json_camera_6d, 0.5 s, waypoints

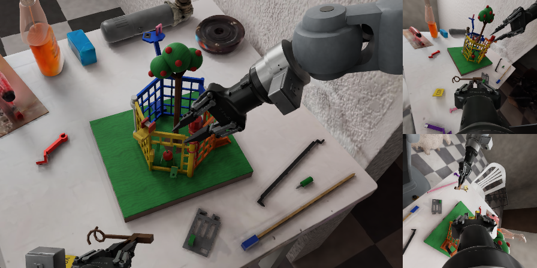R -34 1 736, -73 43 53, -65 -68 -34, 28. L -127 194 730, 27 -16 95, 96 -1 -27, 14. Camera 845, 8 -58 -81
{"right": {"position": [-0.034, 0.001, 0.736], "rotation": [-0.207, 0.594, -0.777, -0.650, -0.677, -0.345], "gripper": 0.028}, "left": {"position": [-0.127, 0.194, 0.730], "rotation": [-0.057, -0.986, -0.154, 0.961, -0.013, -0.275], "gripper": 0.014}}

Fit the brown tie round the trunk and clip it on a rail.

{"right": {"position": [-0.041, 0.045, 0.754], "rotation": [-0.175, 0.484, -0.857, -0.443, -0.816, -0.371], "gripper": 0.027}, "left": {"position": [-0.128, 0.139, 0.771], "rotation": [-0.104, -0.949, -0.297, 0.889, 0.045, -0.455], "gripper": 0.000}}
